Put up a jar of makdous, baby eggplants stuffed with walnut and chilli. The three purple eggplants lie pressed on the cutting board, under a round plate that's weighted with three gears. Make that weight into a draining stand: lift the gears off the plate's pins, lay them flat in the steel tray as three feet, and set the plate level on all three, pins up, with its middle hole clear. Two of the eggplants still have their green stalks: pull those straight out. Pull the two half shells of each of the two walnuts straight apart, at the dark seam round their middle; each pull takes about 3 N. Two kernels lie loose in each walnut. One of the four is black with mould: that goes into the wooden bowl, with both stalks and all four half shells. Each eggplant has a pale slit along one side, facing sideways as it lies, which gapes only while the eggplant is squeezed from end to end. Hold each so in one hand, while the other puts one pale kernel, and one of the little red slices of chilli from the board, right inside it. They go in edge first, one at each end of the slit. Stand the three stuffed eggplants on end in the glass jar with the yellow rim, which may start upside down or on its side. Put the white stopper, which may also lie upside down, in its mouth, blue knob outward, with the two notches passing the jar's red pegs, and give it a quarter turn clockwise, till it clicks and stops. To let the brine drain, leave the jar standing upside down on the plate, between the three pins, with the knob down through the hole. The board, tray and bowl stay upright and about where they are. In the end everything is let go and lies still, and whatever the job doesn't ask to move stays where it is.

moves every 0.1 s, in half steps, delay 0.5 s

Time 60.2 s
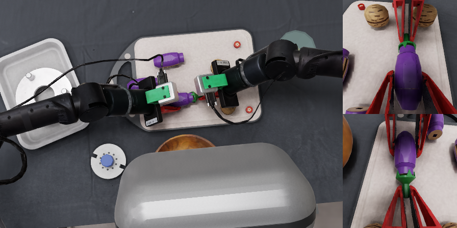C579 R520754307435575485477499597008 L505754304575564515520500402033

R506500501 L496500500
R506500503 L496500500
R504500502
hold
hold
hold
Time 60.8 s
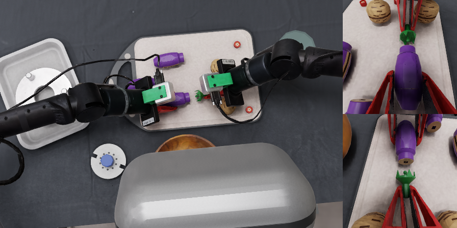C579 R522755308436576486478499597008 L503755305575565515520500402033

R504476498
R506452497
R494436463502490502493
R483434432502480502493
R470450399502474504493
R463464386501472506493
R460478373497468508493
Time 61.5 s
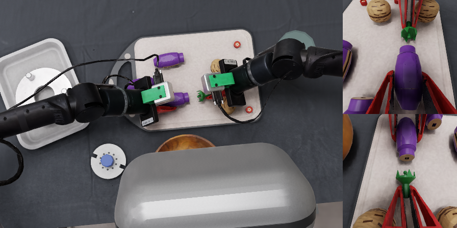C579 R524753308437576486478501598008 L502755305575565515520500402033

R459488365495468508493
R457504367495470508493
R457514369495470508493
R462534398495478508493
R466546422495484508493
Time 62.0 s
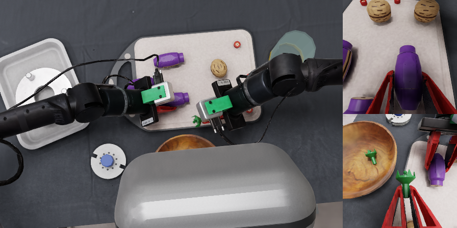C579 R519741288439575475462500593008 L502755305575565515520500402033

R475550451496492504493
R481548470
R485526484498498500514
R491508489500500502514
R493498493502500502511
